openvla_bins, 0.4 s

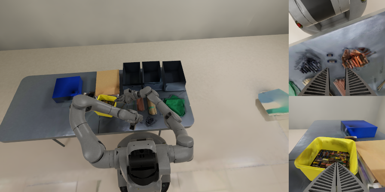R -261 46 1422, -89 24 39, 2 -83 55, 0. L -51 201 1376, 12 18 98, -96 -22 16, 39. Camera 1325, -1 -56 -83

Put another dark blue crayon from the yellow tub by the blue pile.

128 128 128 128 128 128 0 88 118 111 123 125 127 60
